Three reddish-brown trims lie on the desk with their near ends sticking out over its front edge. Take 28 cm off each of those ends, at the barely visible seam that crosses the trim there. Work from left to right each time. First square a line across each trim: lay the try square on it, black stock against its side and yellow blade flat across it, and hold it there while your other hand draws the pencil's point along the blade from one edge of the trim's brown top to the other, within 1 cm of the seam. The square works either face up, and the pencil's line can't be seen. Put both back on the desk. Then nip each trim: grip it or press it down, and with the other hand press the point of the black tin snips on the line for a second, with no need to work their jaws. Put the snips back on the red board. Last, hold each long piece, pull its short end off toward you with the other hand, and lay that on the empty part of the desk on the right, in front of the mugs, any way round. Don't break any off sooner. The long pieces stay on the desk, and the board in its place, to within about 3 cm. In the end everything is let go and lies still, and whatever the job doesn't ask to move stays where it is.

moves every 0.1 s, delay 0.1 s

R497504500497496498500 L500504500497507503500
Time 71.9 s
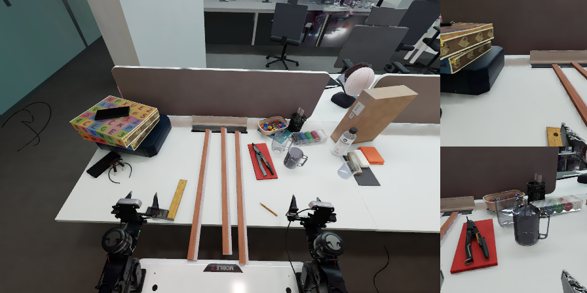C549 R585661327511503599599507489088 L432658331506502600600505494088

R494509500494492497500 L499508499495514506500
R489511500492488496491 L503510498494520508500
R487510500492487496491 L507508498494523508500
R487509500492487496490 L507504498496523509494
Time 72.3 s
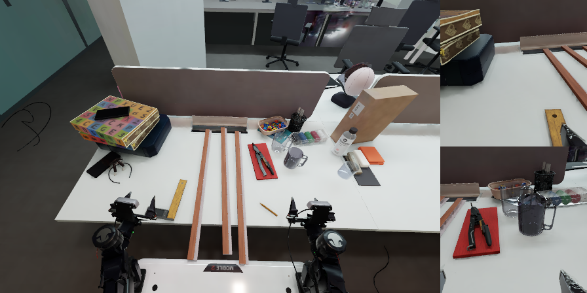C549 R584665327504511599600503496083 L430663332519511598598508480088

R487509500492487496495 L505503498497523510494
R488508500493487496493 L505504497497523510494
R488508500493487496495 L503506497497522510500
R488509500493487495492 L503508496496522510500
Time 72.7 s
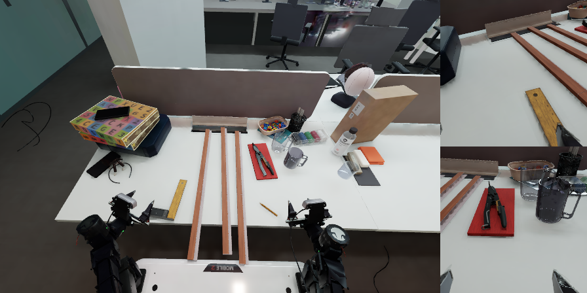C549 R581670327491522597600499510073 L431665331542522588588514454081

R488509500493487495494 L503510496496521509500
R488509499493487495492 L504510495495522509500
R488508499493487496495 L504510494495522508500
R488508499493487496493 L504509494496522508494
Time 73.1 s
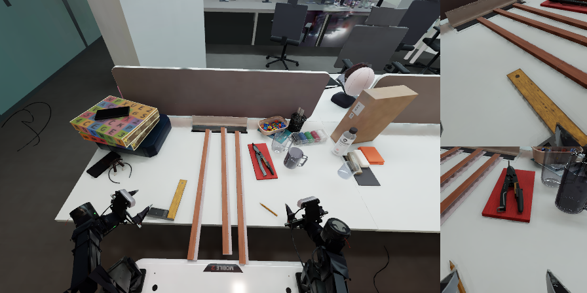C549 R578674327479533592597495524064 L431669331560535572572517432080

R489509499493487496495 L503510493496521508494
R489509499493487496492 L502511493495520509495
R489509499493488496494 L503510493494520508500
R489508499493488496492 L502510494493520507500
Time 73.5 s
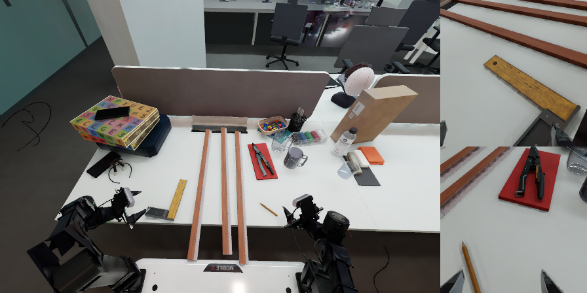C549 R575678327468544584592494538055 L431674330571546553550519416074

R488509499492487496495 L502510494493520507500
R488509499492487496493 L501509493492520507495
R488509498493487497495 L501509493492520507495
R488509498493487497492 L501509492492519506495
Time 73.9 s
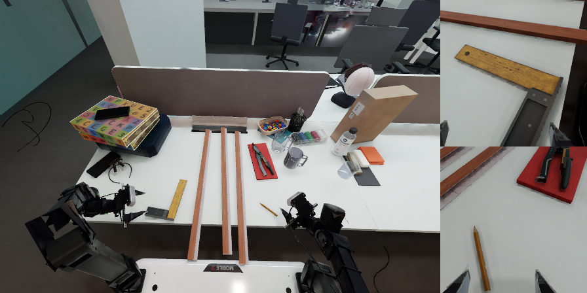C549 R572682327460555573586493551047 L430678330576558530525516404070

R488510498492487497494 L501509492491519506500
R489509498493488497492 L501507492491518506500
R491507498494490498495 L501506493492515505500
R493506498495492498500 L501504492493512503500
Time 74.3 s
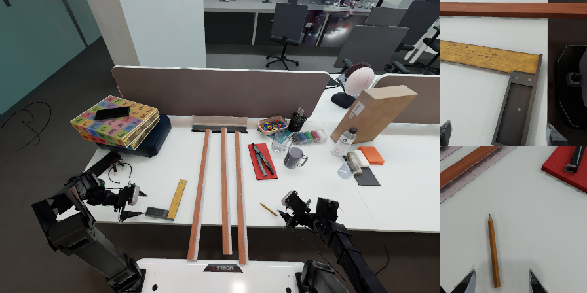C549 R569686327453564561577496563037 L430682329574567507501509400067

R493506498495492498495 L501504493494511503500
R493506498495492498495 L501503493494511503500
R494506498495493498500 L501503493493512503500
R495504498496495499500 L501501493494509502500
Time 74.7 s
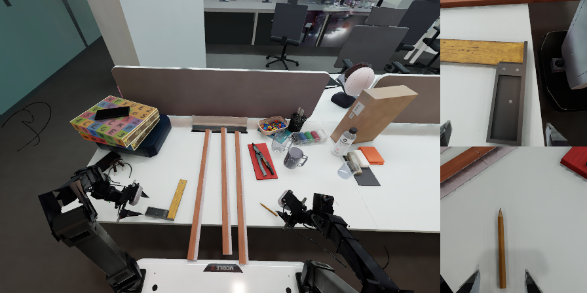C549 R567689327450569553571498571032 L429685328570571493486504401067

R497501498498497499500 L502499493495505500500
R498499498 L502497494497501499500
R498499499 L503497495497500498500
R498499499 L503497495497500498500
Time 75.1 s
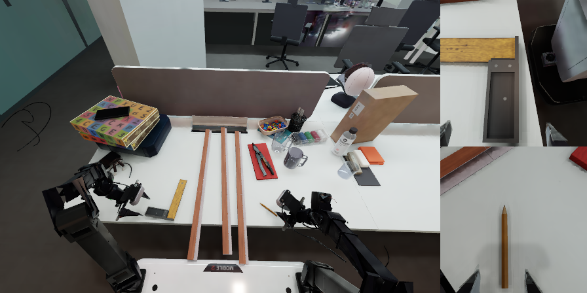C549 R567690326450571550569498573032 L429686327568573487480501402067

R498499499 L503497495497500498500
R498499499 L502497496
R498499499 L501498498
hold
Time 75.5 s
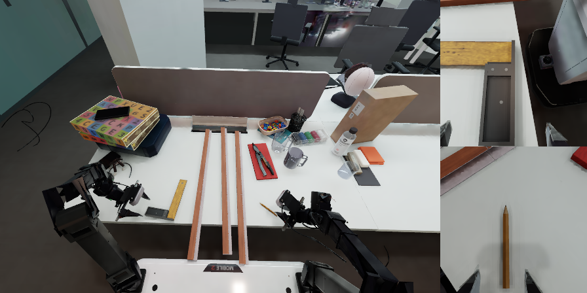C549 R566690326450571549568498573032 L430685326568571485480499402067

hold
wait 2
R494506505504499506500 L507512502
R489512510508499511500 L514524503500499500500
R486516515512499513500 L516530504
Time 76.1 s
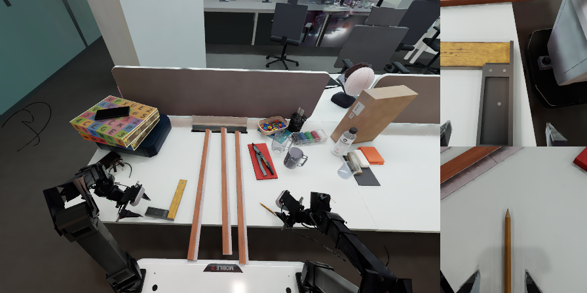C549 R565691327446568550568500574032 L431687326569571484479499402067

R486513518514500513500 L514527506502497501500
R489514516512500510500 L509523505502497501500
R492516514509500507500 L506519504
R496511509506500503500 L502513503
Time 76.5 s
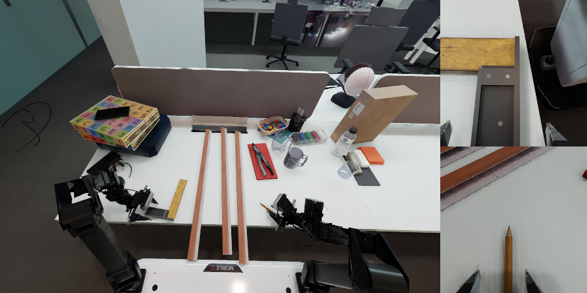C549 R560699331437553556567501574032 L436697326568572485480499402067

R499505505504500501500 L501508502
R500501502 L501504502
L501503502
R500501499500500500468 L501502502500499499460
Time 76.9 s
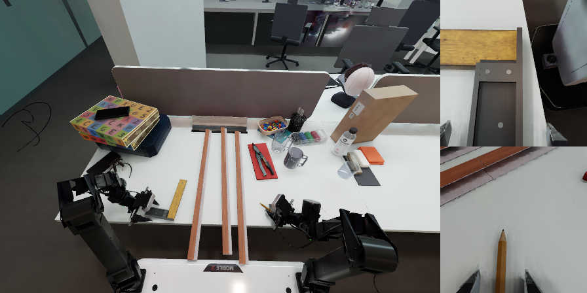C549 R559702333436550558567499574032 L436700327568572486481499402067

R500501499500501500468 L501501501500499499460
R500501499500501500482 L501500501500499499464
R500501500500500500495 L501500501500499500480
R501501500500500500495 L501500501500499500480
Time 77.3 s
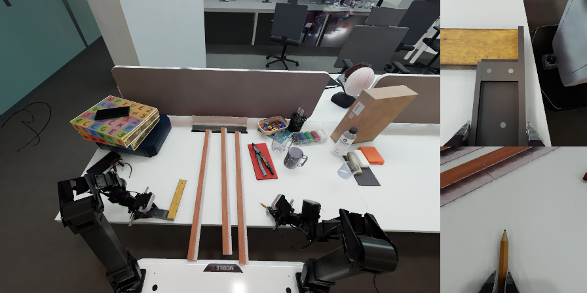C549 R559702333436550558567499574006 L436700327568572486481499402038

R501501500500500500495 L501500501500499499480
R500481500 L501482501
R500461500 L501464501
R501470499 L501468500
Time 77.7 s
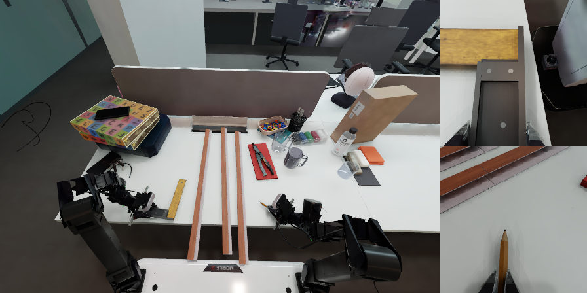C549 R559697333436549559567498574006 L436697327568572487481499402038

R500493495496501500495 L502484498
R500504496496500500495 L502496498
R501500500 L502497499
L502497499
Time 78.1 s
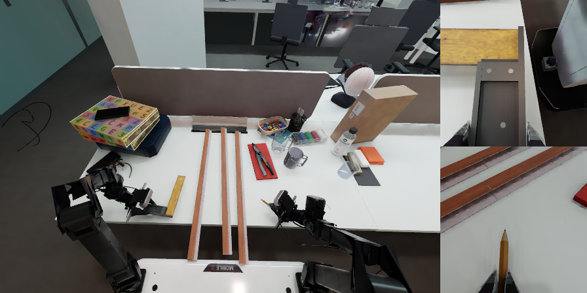C549 R559692332436550558567500574006 L436692327568572487481499402038

L502497499
L502497500
L501498500
L501498501
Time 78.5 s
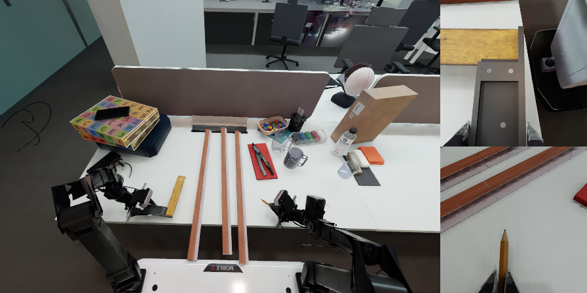C549 R559692333436550558567500574006 L436692327569571486481499402038

hold
hold
hold
hold
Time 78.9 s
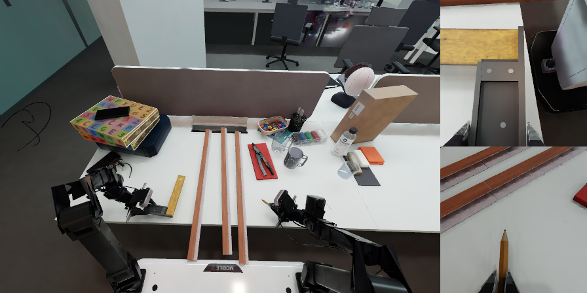C549 R559692333436550558567500574006 L436691327569571486482499402038

hold
R489499504500496498495 L509497500500493501490
R478497508500492495495 L518494499500485501490
R471496510499490493495 L523493500500479500490
R472497509499490493495 L523494503500477500490
R473498509498490493495 L522495504500477500490
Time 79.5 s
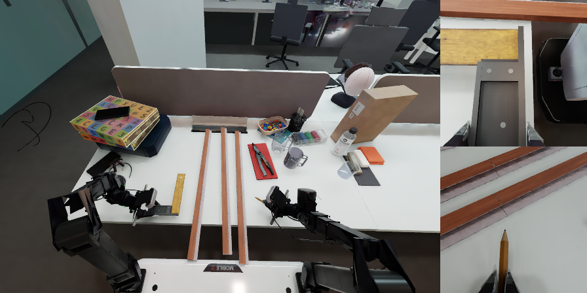C549 R551690336433554551558495581006 L442689326569572498499499400038

R473498509498489493495 L523494505500477500490
R472498509499489493495 L522494506500476500490
R472499508499489493495 L522494507500476499490
R472499508499489492495 L521495508501476499490
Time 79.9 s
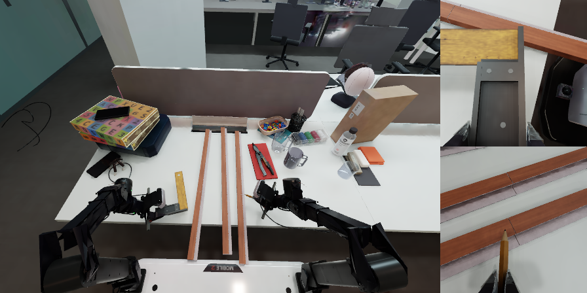C549 R541689340431560541546492589006 L451687325567573516525498403038

R472498508498489492495 L520496508501476500490
R473499508498489492495 L519498509501475501490
R473500508498489493495 L518498511501474502490
R473501507499489493495 L517499512502473502490
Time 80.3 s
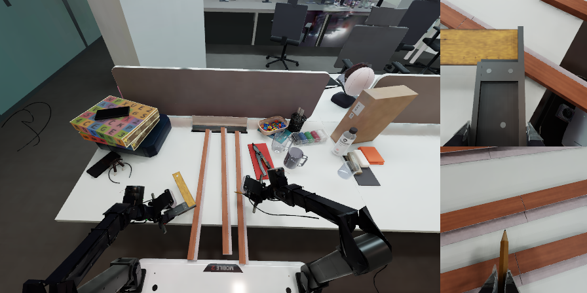C549 R530687344432567530531489594006 L460686323561573531549496413038

R473500507499488492495 L517499513503473501490
R473500508499488492495 L517499514504473500490
R473501507498489492495 L518498515505472500490
R473502506498489492495 L516497516506474500490
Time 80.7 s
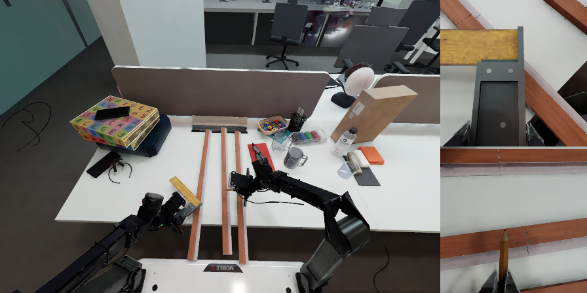C549 R519686349435573520516487598006 L468689322548576543570496428038

R473502507498488492495 L514496516507476500490
R473502507499488492495 L513496516507477499490
R474503506498488492495 L513495516507477499490
R474503506498488492495 L515494517508477498490
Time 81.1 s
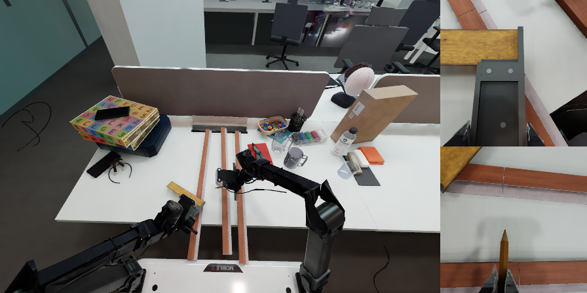C549 R508686353440579510500487599006 L474692322535578551584498445038

R474503506498489492495 L516494517508477498490
R477503505498489493495 L515494515508478497490
R480502503498491494495 L513493515509480497490
R485502502498492494495 L510492514509482498490
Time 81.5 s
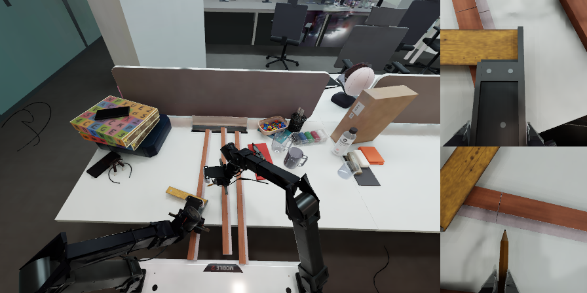C549 R498687357445584501485489598006 L480694322523579557593500463038

R492502499499495496495 L506491515509486498490
R494502498499496497495 L505491514508487499490
R493501500499497497495 L504492513508488499490
R491501501499496497495 L505492512508489499490
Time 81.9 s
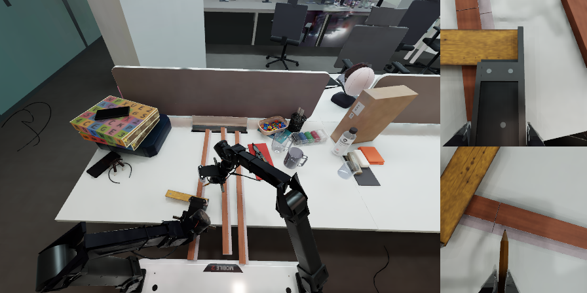C549 R494687358449586498479490597006 L483695323516578560596500474038

R493502499499496497495 L504493512508489499490
R494502499499497497495 L504492513508489500490
R494502500499497498495 L504492512508489500490
R493501499499497498495 L503492512509489500490
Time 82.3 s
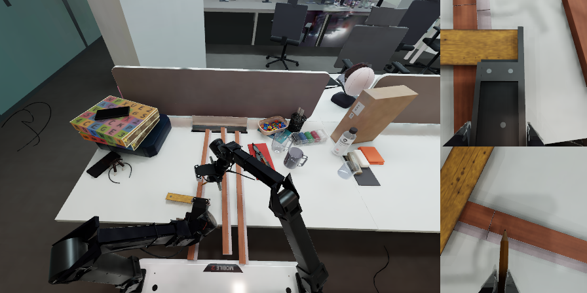C549 R491687359452587496474491596006 L485696322512579561598500481038

R496501498498498498495 L501492512509492500490
R499501497 L499491513509494500490
R501501497 L499489513509495499490
R500501498 L499489513509495499490
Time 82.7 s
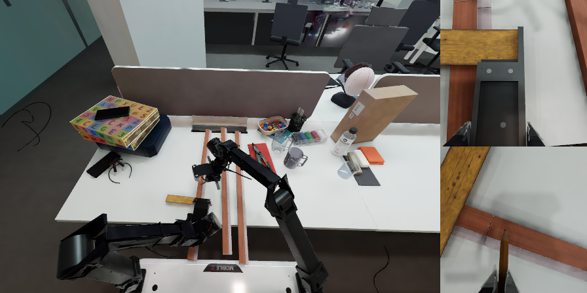C549 R489687359453588494472492596006 L486696322509579561599500485038

L499490513509495500490
R500501498 L499490513509496500490
L499491511507496500490
L499494507505498500490
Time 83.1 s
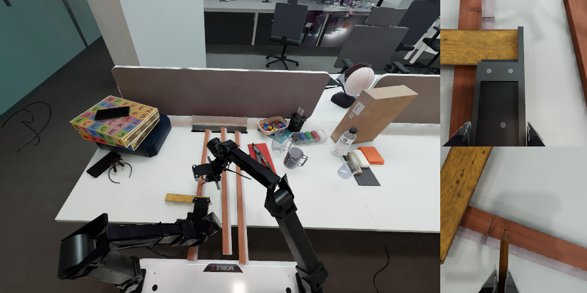C549 R489687359453588494472492596006 L486695324508576565599501488038

L498496504503499500490
L498499502
hold
hold
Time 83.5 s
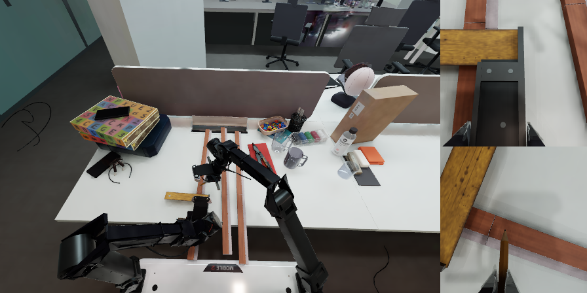C549 R489687359453588493472493596006 L486694325507574567599501489038

hold
R498502499 L501503506501499500490
R497504499 L502506511
R497503499 L502505509
R497503500 L504504508501500499490
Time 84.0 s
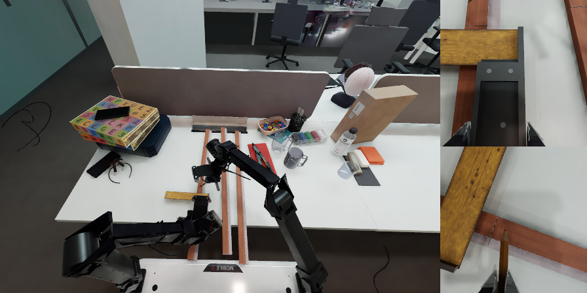C549 R489688358454588493472493596006 L485695328506573568600501491038

R497503500 L504505508
R496502501501500501495 L504506509501500499490
R497502501 L504504506
R497503501 L502505503
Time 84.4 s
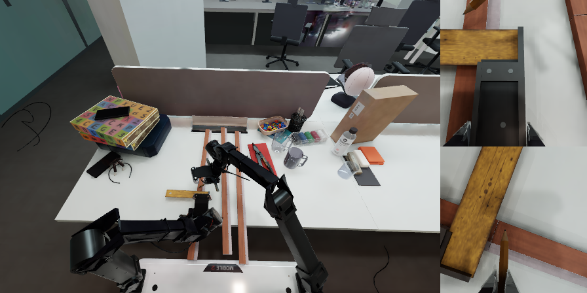C549 R488689358453588493471493595006 L486697330506572569600501491038

R496504500 L500506501
R495505499 L500508500
R494506499 L500509499
R496504500 L501508498
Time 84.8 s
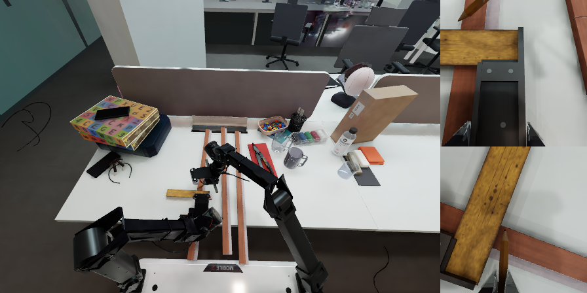C549 R487690357453588493471492595006 L486698331506571570600500492038

R498502501 L501504499
R500501502 L501503499
R500501502 L501503498
R500501502 L502503498
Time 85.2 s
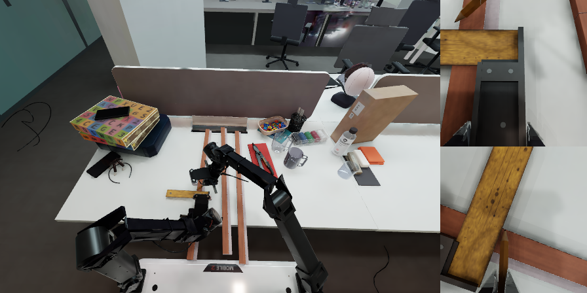C549 R486691357453588493471492595006 L486699331506571570600500492038

R500500502 L502503498
R500500502 L501503498
L501502498
L501502498
L501502498
L501502498
L502502498
L501502498
R499502499 L501502498
R498505499 L501502498
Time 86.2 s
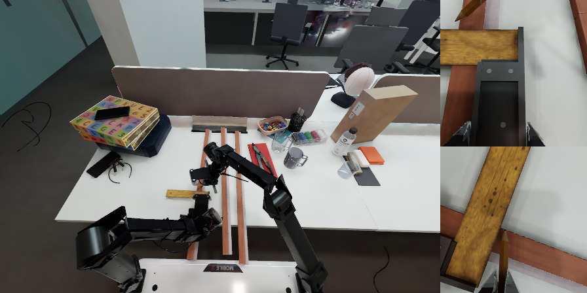C549 R486691357453588493471492595006 L486699331506571570600500492038

R498507498 L501502499
R499505497
R499503497
R499501498
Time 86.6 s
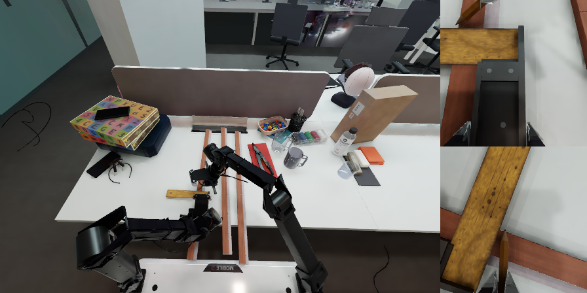C549 R486693357453588494472492596006 L486699331506572570600501491038

R499500498
R500500498
R500500498
hold
hold
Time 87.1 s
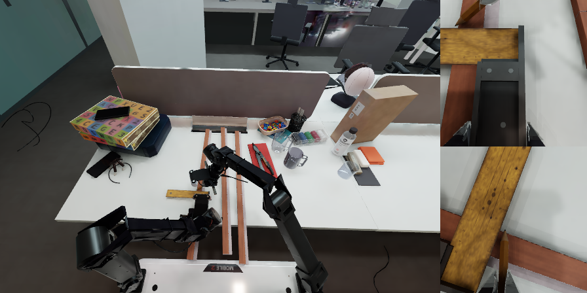C549 R485693357453588494472492596006 L486699331506572570600501491038

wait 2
R501500498
R501500498
R502500498
R503500499
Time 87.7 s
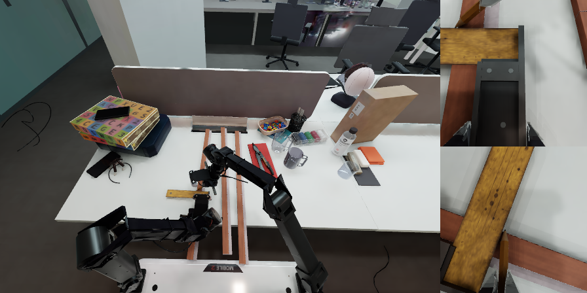C549 R485693356453588493471492595006 L486699331506572570600501491038

R506500499
R509501500
R511501500
R511501500
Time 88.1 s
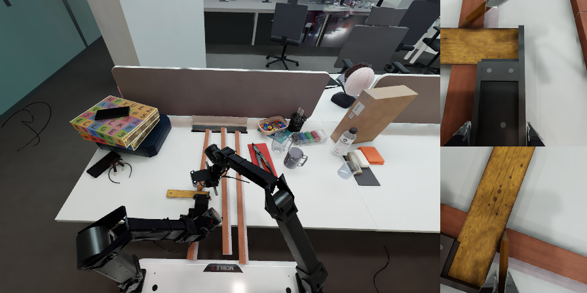C549 R487693356453588494472492596006 L486699331506572570600500491038

R510501500
R510501499
R510501499
R510501499
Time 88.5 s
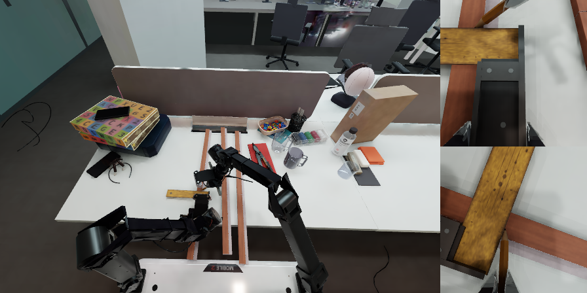C549 R491693356453588494472492596006 L486699331506572570600500491038

R510501499
R510500499
R507500500
R501498500
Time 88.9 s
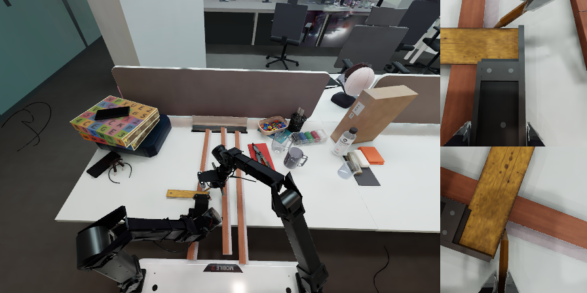C549 R495694356454588493472493596006 L486699331506572569600500491038

R499483502 L501489499
R499469504 L502478499
R498474503 L500480500
R499488501 L494484507506496502490
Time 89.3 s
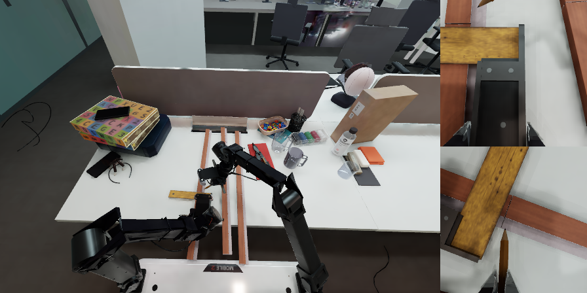C549 R495688357454589494472492596006 L488698329510576564599497487038

L491487510508494503490
R498498501 L492487511509494503490
R498498502 L492487511509495503490
R498499502 L492486512509495503490
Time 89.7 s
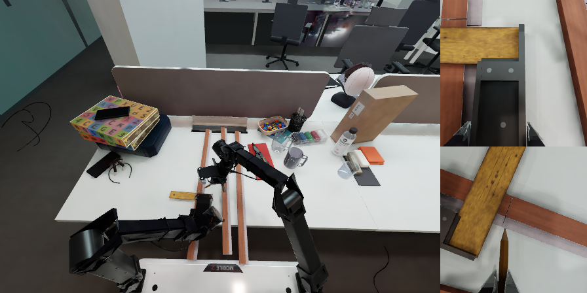C549 R495687356454589493472493596006 L489697328511577563599497487038

R498499501 L492487512509495503490
L492490510507495503490
L494493507505496502490
L496495504503498501490
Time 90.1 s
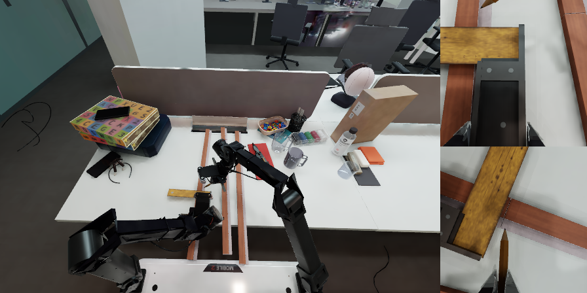C549 R495686357453588493472492596006 L487695330507574567599499490038

L497497503
L498499501
hold
hold
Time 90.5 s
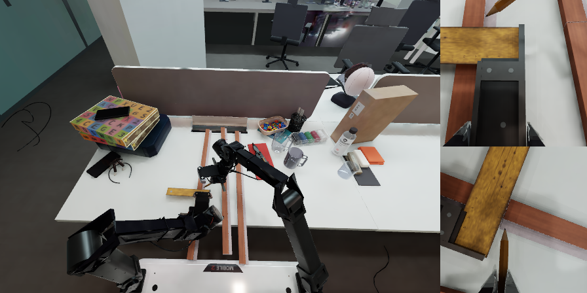C549 R495686357453588493472492596006 L487694331506572569600500491038

hold
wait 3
R504501502 L515500501500499500490
R507501503 L530501501
R509500504 L537501500499498500490
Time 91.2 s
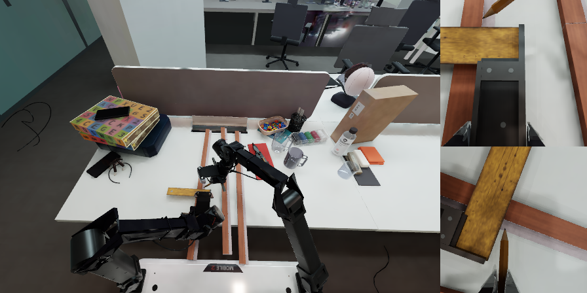C549 R495686357453588493471492595006 L490694331505572569600501491038

R516501505500499499495 L536501500
R523500505 L534502501499497501490
R526500504499498499495 L533502500499497501490
R526497505 L532502499499497501490
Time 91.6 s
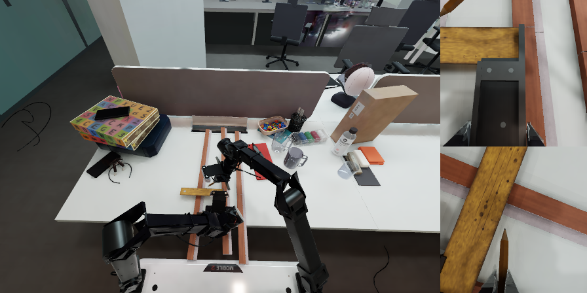C549 R501687359453588493471492595006 L505694332505573568600500493038

R522496504500498500495 L529501500500497501490
R519497502 L525502500
R517497501500498500495 L520501500
R511497500 L511501499499499502490
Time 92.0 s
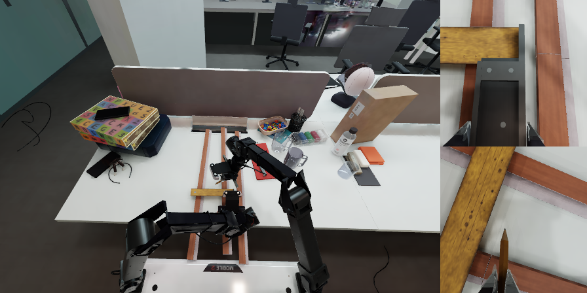C549 R508687362453588492469492595006 L516695332503573568600500495038

R511496500 L503500499
R511497500
R513497500500499500495
R512497500
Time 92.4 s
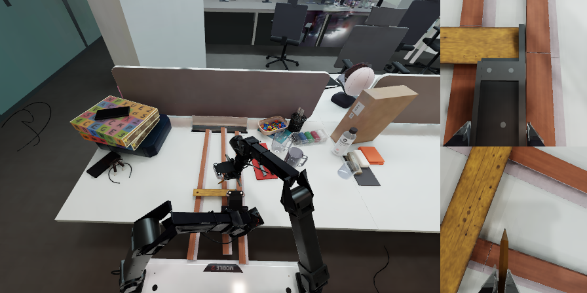C549 R512687363453588491468492594006 L518695332502574568600501496038

R510497500
R509497500
R510497500
R509497499499499500495
